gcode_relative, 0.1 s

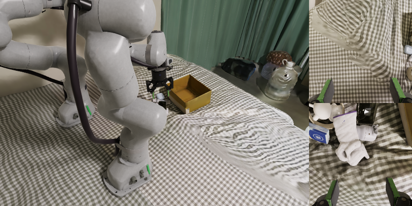R 319 -83 159, 2 -9 -100, 83 -56 7, 75. L 355 310 414, 51 1 -86, -4 -100 -4, 87. Camera -293 -703 808, 53 58 -63, 74 -68 -1

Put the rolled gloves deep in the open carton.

T1 G91 G1 X-0.5 Y8.6 Z-8.3 A-0.1 B0.8 C1.3 S75.6
